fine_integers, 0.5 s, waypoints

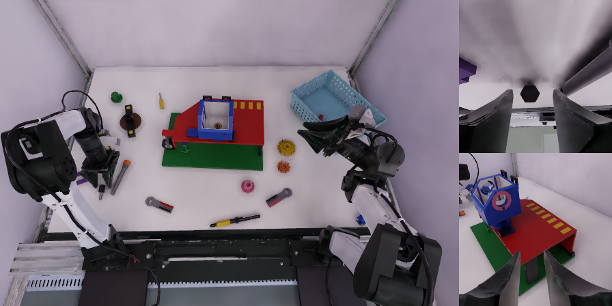R 291 -233 253, 61 78 13, 79 -61 -1, 25. L 234 401 21, -28 1 -96, -7 -100 1, 41. Camera -89 -10 837, 47 -2 -88, -2 -100 1
29068,-23260,25288,-15555,-7432,-17559,2492,23363,40085,2069,-31074,1074,4494,4089

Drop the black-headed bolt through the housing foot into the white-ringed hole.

29067,-23257,25279,-15543,-7447,-17570,2479,22548,40342,1545,-31145,954,4715,4007
